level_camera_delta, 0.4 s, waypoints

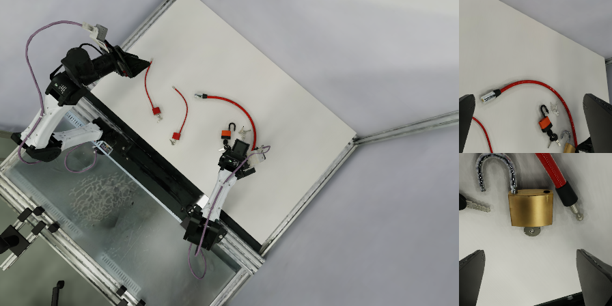R 24 1183 41, 23 97 9, 40 -1 -92, 75. L -305 882 392, 74 28 61, 63 -61 -48, 91. Camera 1277, 0 100 8, 100 0 0

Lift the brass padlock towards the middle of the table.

R499524511502500500489 L500500500
